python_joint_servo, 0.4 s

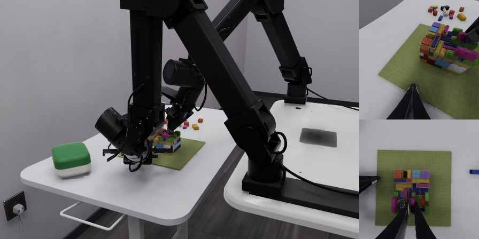R joints 59 127 87 -36 23 55, 299 59 68, 43 0 -90, 1 -100 0, 11. L joints -3 123 39 31 46 47, 346 155 16, 34 -75 -57, -91 -42 0, 0. Camera -72 841 409, 38 -86 -34, -91 -40 0
right.servo_j([1.038, 2.211, 1.524, -0.622, 0.404, 0.951])
right.gripper.move(0.011)
left.servo_j([-0.052, 2.138, 0.673, 0.535, 0.809, 0.823])
left.gripper.move(0.000)

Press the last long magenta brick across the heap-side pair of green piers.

right.servo_j([1.039, 2.189, 1.532, -0.653, 0.404, 0.952])
right.gripper.move(0.019)
left.servo_j([-0.052, 2.138, 0.673, 0.534, 0.809, 0.823])
